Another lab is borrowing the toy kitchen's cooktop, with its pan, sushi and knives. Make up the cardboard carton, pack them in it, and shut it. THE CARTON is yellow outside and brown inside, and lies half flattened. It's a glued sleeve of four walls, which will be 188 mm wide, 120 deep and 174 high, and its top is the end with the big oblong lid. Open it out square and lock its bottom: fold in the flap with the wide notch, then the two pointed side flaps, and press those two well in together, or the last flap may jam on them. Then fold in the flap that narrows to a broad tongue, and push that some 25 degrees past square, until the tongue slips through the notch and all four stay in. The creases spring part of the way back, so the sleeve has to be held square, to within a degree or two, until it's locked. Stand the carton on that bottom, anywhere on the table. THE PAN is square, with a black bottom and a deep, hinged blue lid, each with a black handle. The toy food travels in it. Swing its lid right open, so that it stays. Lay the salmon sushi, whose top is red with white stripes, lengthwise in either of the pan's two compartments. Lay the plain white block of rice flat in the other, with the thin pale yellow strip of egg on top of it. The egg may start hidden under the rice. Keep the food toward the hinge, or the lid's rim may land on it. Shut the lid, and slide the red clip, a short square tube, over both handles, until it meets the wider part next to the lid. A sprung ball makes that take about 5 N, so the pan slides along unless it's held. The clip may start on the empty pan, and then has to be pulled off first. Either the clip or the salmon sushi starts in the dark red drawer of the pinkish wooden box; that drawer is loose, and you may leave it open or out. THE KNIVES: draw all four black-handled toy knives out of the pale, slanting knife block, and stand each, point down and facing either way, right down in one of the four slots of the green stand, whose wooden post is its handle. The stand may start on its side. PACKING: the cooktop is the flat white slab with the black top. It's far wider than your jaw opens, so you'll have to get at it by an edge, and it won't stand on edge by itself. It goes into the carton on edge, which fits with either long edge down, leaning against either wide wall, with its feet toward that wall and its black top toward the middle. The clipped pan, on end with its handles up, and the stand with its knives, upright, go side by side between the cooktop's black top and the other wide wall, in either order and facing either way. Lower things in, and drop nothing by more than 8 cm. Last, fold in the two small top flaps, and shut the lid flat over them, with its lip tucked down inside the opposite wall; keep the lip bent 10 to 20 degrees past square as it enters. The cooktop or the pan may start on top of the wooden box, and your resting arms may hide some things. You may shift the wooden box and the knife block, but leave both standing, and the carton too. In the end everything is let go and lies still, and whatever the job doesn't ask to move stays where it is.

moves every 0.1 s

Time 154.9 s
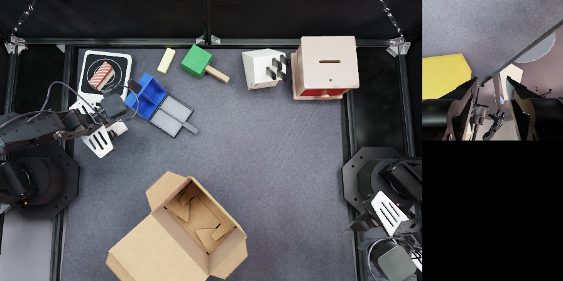C582 R574658219460587473557501418034 L435699287520597512440502580030

R499505497 L523479497502481499490
R499505497 L526481496502480499490
R499504496 L528483495501480500490
R499505496 L528484494501480500490
R499504496 L528485496501480500490
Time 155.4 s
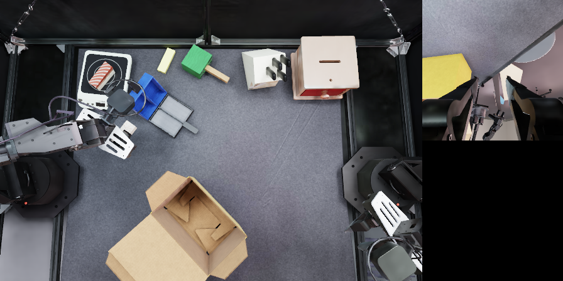C582 R574658219460587473557501418034 L444693285514597518417502555030

R500505497 L528485498501480500490
R499505497 L528487503502480500490
R499504496 L529488507502479499490
R499505497 L528490511502479499490
R498504497 L526491513502479500490
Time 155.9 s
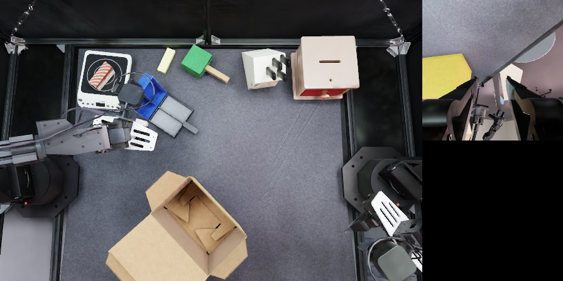C582 R574658219460587473557501418034 L454691286506597522403501524030

R500505496 L525492515502479499490
R499505496 L522493516501479499490
R499504496 L520494518501479499490
R499504496 L518495520501478500490
R499504496 L518495522502477499490
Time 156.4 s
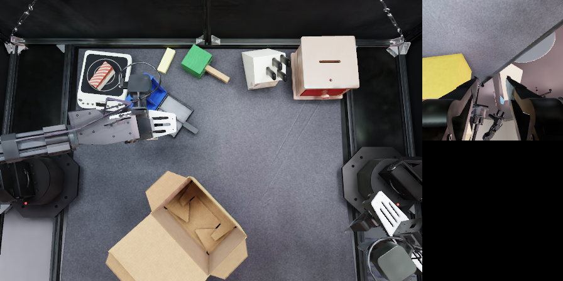C582 R574658219460587473557501418034 L462691292498597522400500491030

R499505497 L516496521502477500490
R499505496 L517495521502477499490
R500504497 L516495521501477499490
R499503497 L515495521501477499490
R499503497 L515495521501477499490
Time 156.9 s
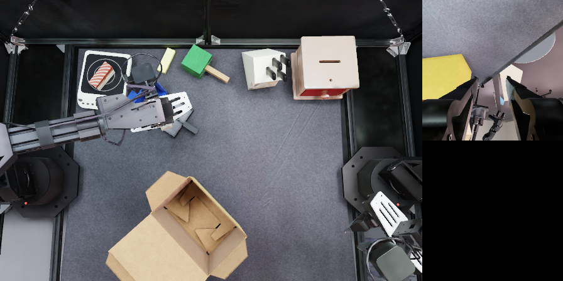C582 R574658219460588473557501418034 L467692298490597521409499458030

R499504497 L513496520501477499490
R499503497 L512496519501477499490
R499503497 L512496519501477498490
R499502497 L510497519501477499490
R499502497 L507498517501476499490
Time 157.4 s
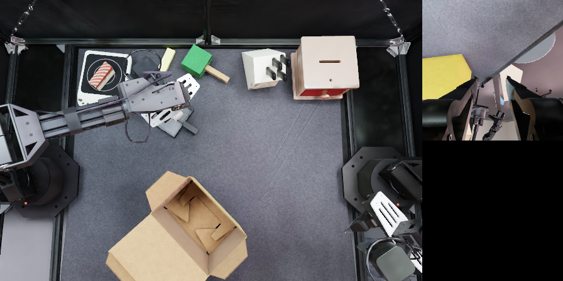C582 R574658219460588473557501418034 L472694304483597516429499429030

R499504498 L505499516501477499490
R500504497 L502506512501483499490
R499503497 L502510509501489499490
R499503497 L502510508501493499490
R500503497 L502508506501496499490
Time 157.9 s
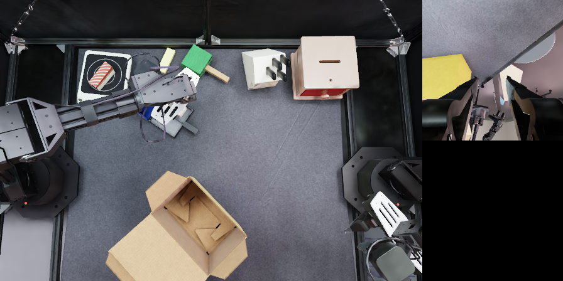C582 R574658219460588473557501418034 L472700306479597512444498417030

R500503497 L501506505
R499503497 L500505505
R500503497 L498505504
R499503497 L498505504
R499503497 L497504503
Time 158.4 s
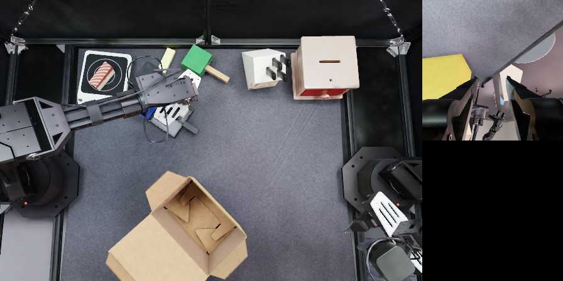C582 R574658219460588473558501418034 L473704307480597512445499417030

R499503498 L497503504
R499503497 L497501504
R499503497 L497499504
R500504497 L497496504
R499503497 L496495504
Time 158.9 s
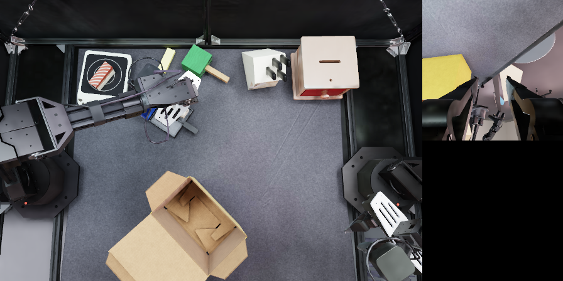C582 R574658219460588473558501418034 L473706307480597512445499417030

R499503497 L496495504
R500503497 L497495504
R499503496 L497495505
R499504497 L498495504
R500503497 L497496504
R499502497 L498495504
R499503497 L497494504
R499503497 L497494504
R499503497 L497495503
R500503497 L498495503
R499503497 L498495502
R499504497 L498494503
R499502497 L498495502
R499503497 L499494503
R499503497 L498495502
R499503497 L498494503
R499502497 L498495502
R499503497 L499495502
R499503497 L499495502
R499504498 L497496503
R499503497 L498495502
R499503498 L499495502
R499503498 L497499503
R499503497 L496503503
R499503497 L496506503
R499503497 L497506504
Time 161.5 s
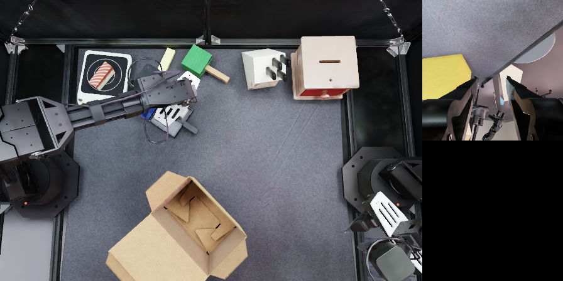C582 R574658219460588473558501418034 L472708307480597512445499416030

R499504498 L497503504
R499503497 L498500503
R499502497 L497499502501499500514
R499503497 L498498503501499500510
R499502497 L498497503501499500508
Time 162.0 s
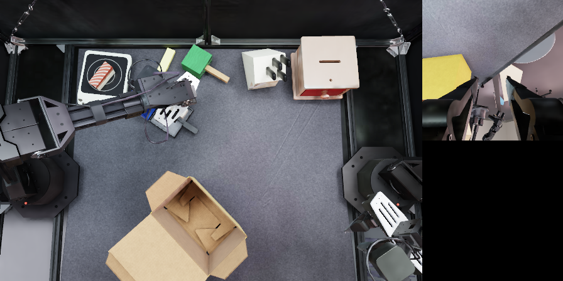C582 R574658219460588473558501418034 L472709307480597512445499416040

R499503497 L498497502
R499503497 L498497502
R500503497 L499496502
R499502497 L501482501
R499503497 L504468498
R499503498 L506453499501502499500
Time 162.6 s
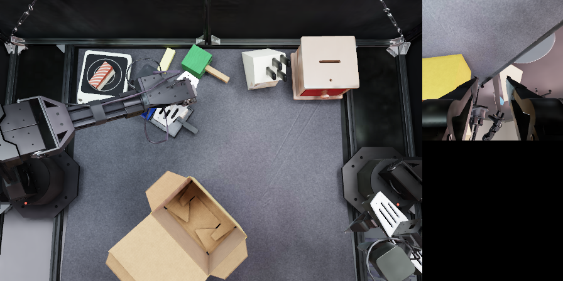C582 R574658219460588473558501418034 L471706307478597511446497416040

R499503498 L510439498501504497500
R499503498 L509451500499512497500
R499503497 L507468501498518498500
R499503497 L507481503498522498500
R499503497 L506483505498523498500
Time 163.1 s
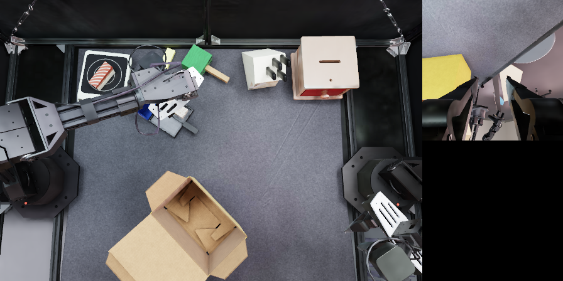C582 R574658219460588473558501418034 L473696307479597511429493430040

R499503498 L506483507498523498500
R499503498 L505483508497522497500
R499503497 L505483511498521497500
R499503497 L505481513498521497500
R500504498 L505483513499522497500
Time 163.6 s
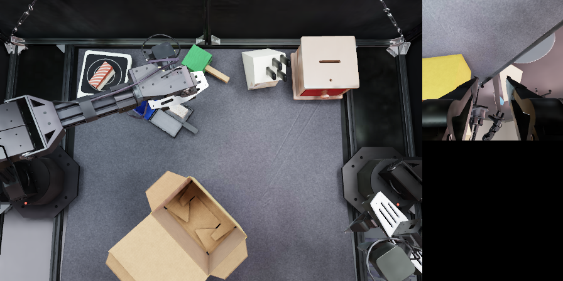C582 R574658219460588473558501418034 L474696310482598511409487461040

R499503497 L505483512498522497500
R499503497 L504483513499521497500
R499503498 L504483513499521497500
R499502498 L504482514499522497500
R499503498 L506481512499521497500
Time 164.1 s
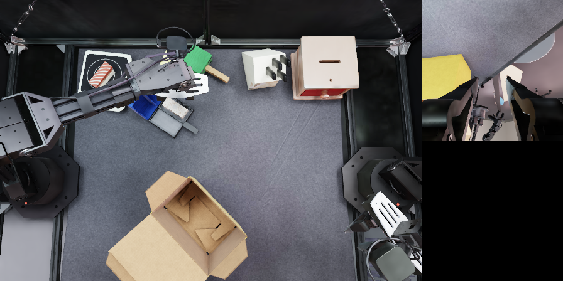C582 R574658219460588473558501418034 L475696314485598511401485496040

R499503497 L506481513499521497500
R500504497 L506482512499522497500
R499502497 L504484513499522498500
R499503497 L504485514499521498500
R499503497 L504484513499521498500
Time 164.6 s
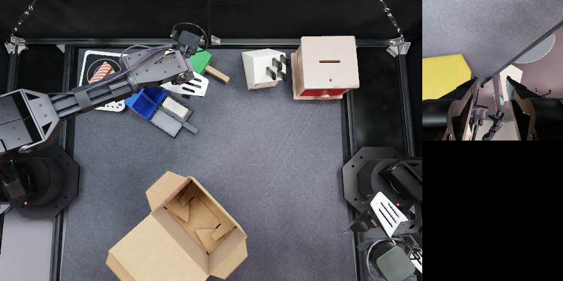C582 R574658219460588473558501418034 L477694317487599510406485531040

R499503498 L504486513499521498500
R499503497 L504487513499522498500
R499503497 L504488513499522498500
R499502497 L504488513499522498500
R499503497 L502489514499521499500
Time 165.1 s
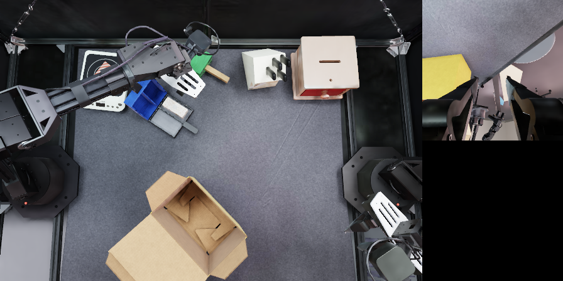C582 R574658219460588473558501418034 L477693320490599510424486563040

R499503497 L502490514499521499500
R499503498 L502491513499521499500
R499503497 L501492513499522500500
R499503498 L502491514499522499500
R499504498 L500492514499521499500
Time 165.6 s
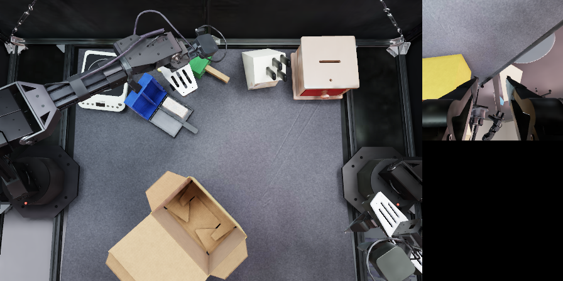C582 R574658219460588473558501418034 L477693324492599509451488586040

R499503497 L501492513499522499500
R499502497 L502492513499522499500
R499502497 L502492512499522499500
R499502497 L501493513499521499500
R499502497 L500493513500521499500
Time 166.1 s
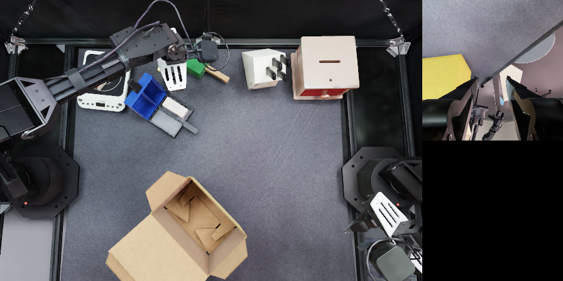C582 R574658219460588473558501418034 L476693327493599508484491598040

R499504498 L501492514500521499500
R499503497 L502491512500522499500
R499502498 L501492513500522499504
R499503498 L501491513499522499500
R499503498 L500492513499521499500
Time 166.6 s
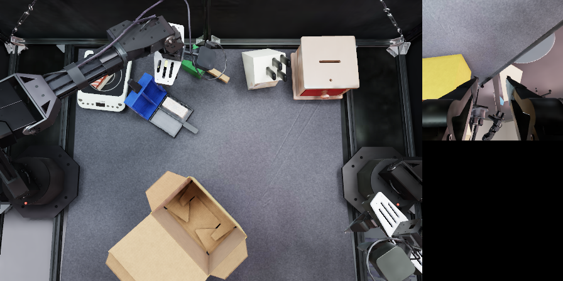C582 R574658219460588473558501418034 L475693330494600507521494598043

R499503497 L500491513499521499500
R499503497 L501491511500522499500
R499503497 L500493511500522499500
R499502498 L500494511499522499500
R499502497 L500492512499521498500
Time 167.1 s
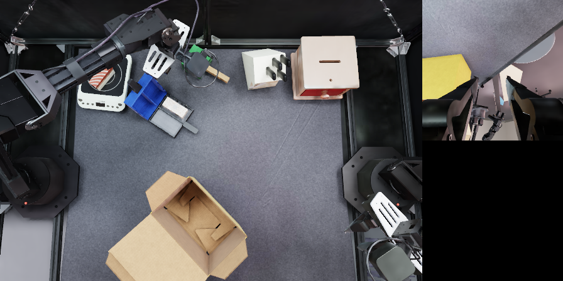C582 R574658219460588473558501418034 L474694333495600506554498584043

R499502497 L499493512500521498500
R499503497 L500492511500522498500
R499503498 L500492510500522498500
R499503497 L499493510500522499500
R500503497 L500492511500522498500
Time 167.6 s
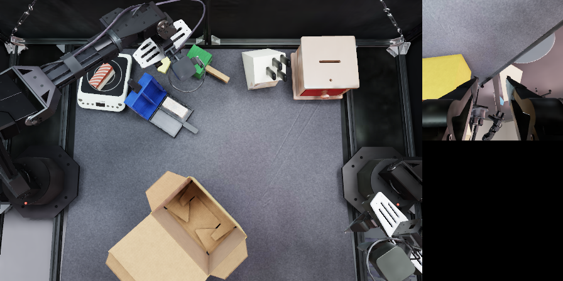C582 R574658219460588473558501418034 L472694336496600505580500560043

R499503497 L499494510500522498500
R499503497 L499493510500522498500
R500504497 L498493511500521498500
R499504498 L498494510499521499500
R499503498 L498493509499521498500
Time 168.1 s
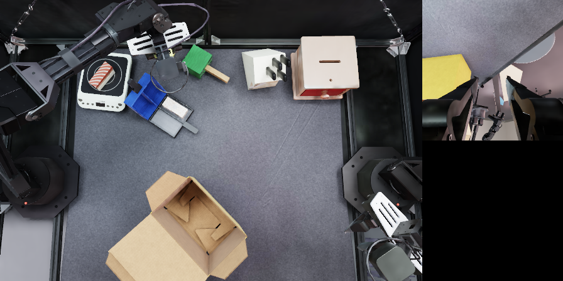C582 R574658219460588473558501418034 L469695338498600504596501528043

R499502497 L499493509500522498500
R500503497 L499492509500522498500
R499503498 L499493508500522498500
R499503498 L498493508500522498500
R499502498 L498493508500522498500
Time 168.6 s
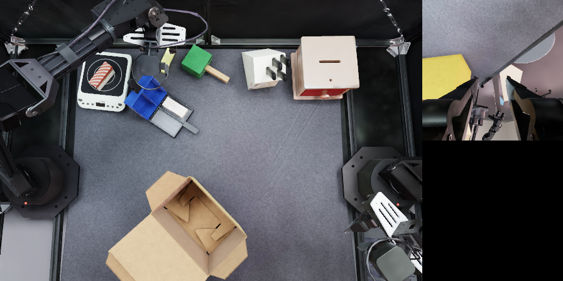C582 R574658219460588473558501418034 L467696340499600503600501492043

R499503497 L500494508500522498500
R499503498 L500494507500521498500
R499503497 L500493506500521498500
R499503498 L501499504500514498500
R499502498 L501502504500506498500
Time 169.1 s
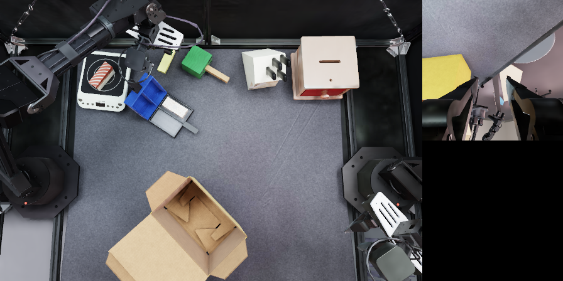C582 R574658219460588473558501418034 L465697342500600502593500464043

R498502497 L502505503
R499503497 L501506502500501499500
R500503497 L500507501
R499503497 L499506500
R499503498 L499505499
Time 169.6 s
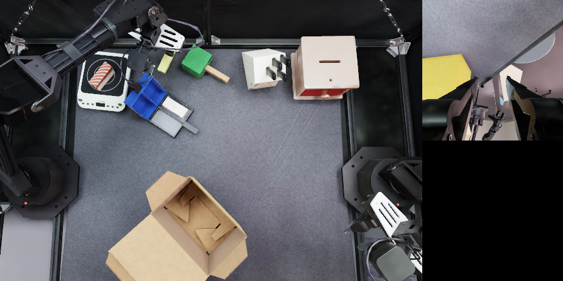C582 R574658219460588473558501418034 L466701343501600502593500463043

R499503498 L499503501501501499500
R499503497 L499502500
R499503497 L499499501
R499503498 L499497501
R499504498 L499497500
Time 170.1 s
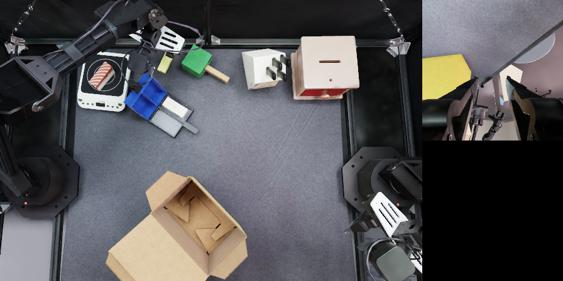C582 R574658219460588473558501418034 L466703343501600502593500462043

R499503498 L499497500
R499502498 L499496500
R499503497 L499497500
R500504498 L500496501
R499503497 L500496501
R499503497 L499495501
R499503498 L499496501
R499503498 L500495501
R499503498 L500495501
R499503497 L500494501
R499503497 L499495501
R499503497 L499495501
R499503498 L499495500
R500503498 L499495501
R499503498 L499495501
R499503497 L500495501
R499502498 L499495501
R499503497 L499495501
R499503498 L499495500
R499503498 L500496501
R499502498 L500495501
R499503497 L499496501
R499502497 L500505502
R499503497 L500515502499501499500
R498503498 L500523501
R499503498 L501525501
R499503498 L501515501
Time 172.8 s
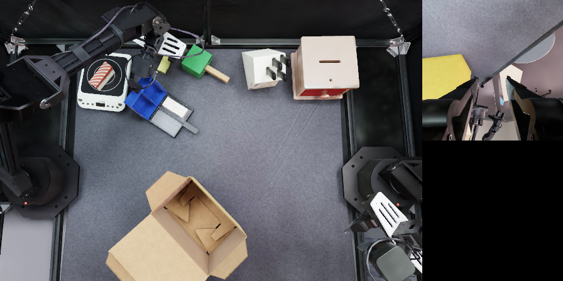C582 R574658219460588473558501418034 L466712343501600501592499461043

R499502497 L499506500
R499503497 L499499500500501500460
R499502498 L500496501500500499460
R499503497 L499497500500500500471
R499503498 L500496500500500499476
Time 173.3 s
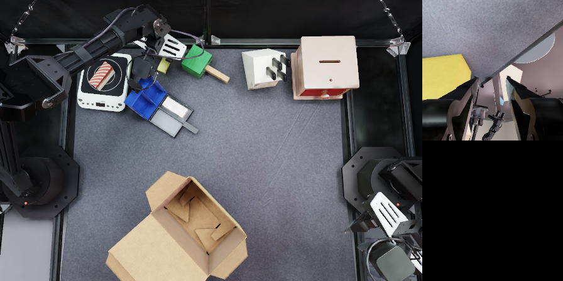C582 R574658219460588473558501418034 L466713343501600501592499461026

R499502498 L500496500500500499476
R499503498 L500495500500500499476
R499503497 L500496500
R499503497 L500496500
R499503498 L500481499
R499503498 L499465500
R499503498 L501456498500495499490
R499502497 L507447501502490497490
R499503498 L509454497503484497490
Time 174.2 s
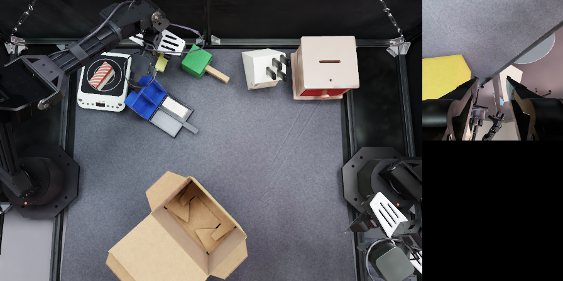C582 R574659219461588473558501418034 L465706341499600498595501469026

R499502497 L514460493503480497490
R499501498 L518466486503479496490
R500502498 L519469481503480496490
R500502498 L520471477504480496490
R500502498 L518476472502479497490
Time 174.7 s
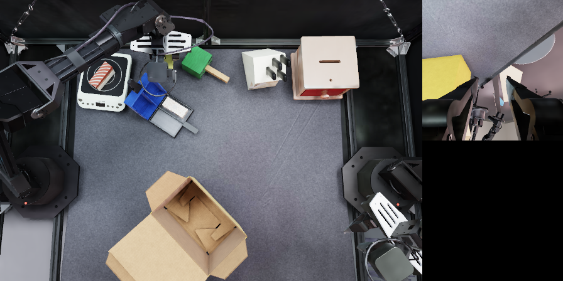C582 R574659219461588473558501418034 L471699335500600499600500503026

R500502498 L515479470502479497490
R500502498 L513482468501480497490
R499501498 L513481468501480497490
R499502498 L514481469501480497490
R499502498 L514481468501479497490
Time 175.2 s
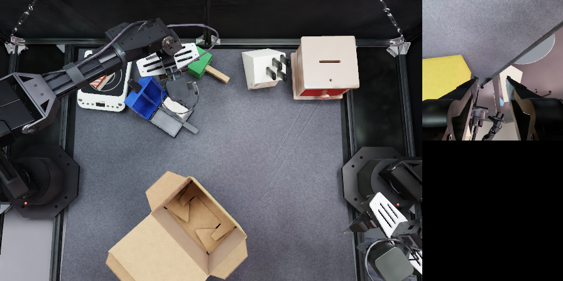C582 R574659219461588473558501418034 L476696322499600500593501537026

L514481469501479497490
R499501498 L509482469500479497490
R500501498 L506482471501479497490
R499500498 L499485473501479498490
L496485474501480498490
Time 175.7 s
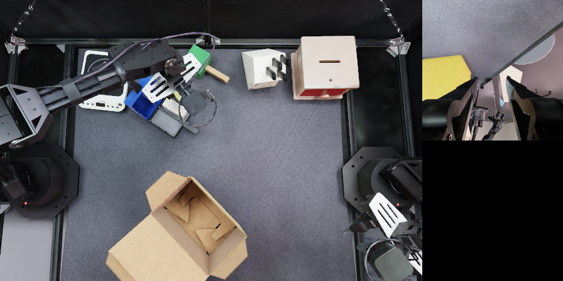C582 R574659219461588473558501418034 L478695311498600499575502567026

R500501498 L493488479501480498490
R500501498 L492489482501479497490
L494499489501484497490
L498506492501491497490
L501507495501495497490
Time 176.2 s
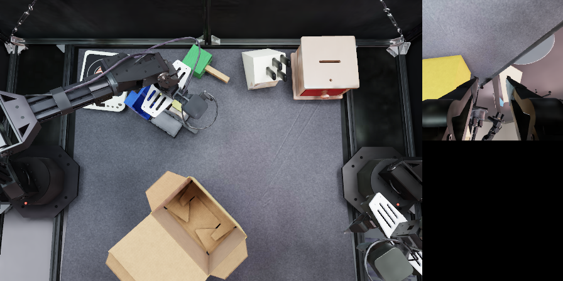C582 R574659219461588473558501418034 L475697306498600499556502583026

L503506495501498497490
L503504496
L503504498
L504504498
L503505497
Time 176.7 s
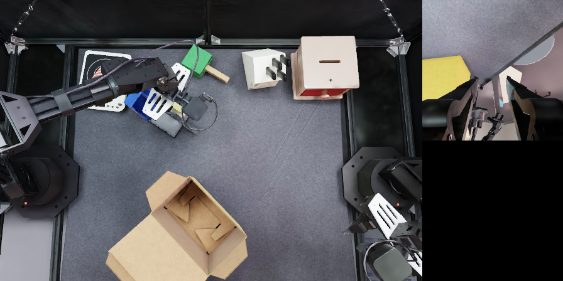C582 R574659218462588473558501419034 L475701306500600500555500584026

L502507497
L502506497
L503504497
L503501498
L502499498
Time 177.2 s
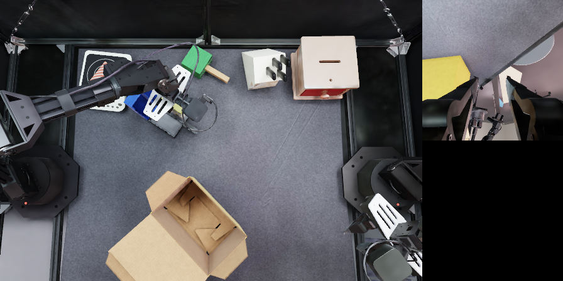C582 R574659218462588473558501419034 L475703306500600500555500584026

L502498497
L502498497
L502498497
L503497497
L503497498
L502498497
L503498496
L503497497
L502498497
L502498497
L502498497
L503497497
L502499497
L502497497
L502498497
L503497497
L503497497
L504497497
L503497497
L503497497
L503497497
L503497498
L503497496
L504501497
L505504496
L505507494
L506508494499499499490
L504504495
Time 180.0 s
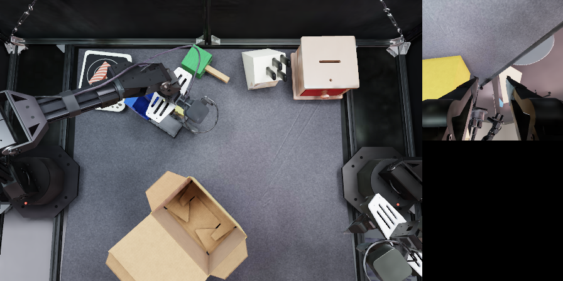C582 R574659218462588473558501419034 L476706305500600500554500584026

L504500496
L503499497500500500514
L503498496500500500510
L503497497500500499508
L503496497
